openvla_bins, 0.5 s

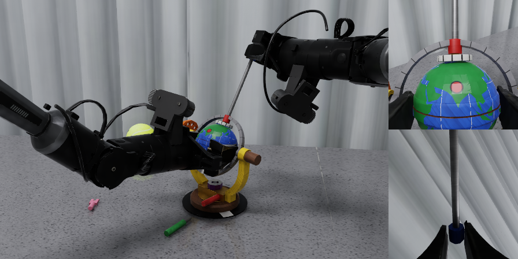R 107 -128 801, -57 -19 80, -73 -33 -60, 13. L 33 27 793, 70 -7 71, 70 25 -67, 73. Camera 391, 0 -95 -32

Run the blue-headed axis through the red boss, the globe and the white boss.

128 130 128 128 128 128 28 128 128 128 128 128 128 84
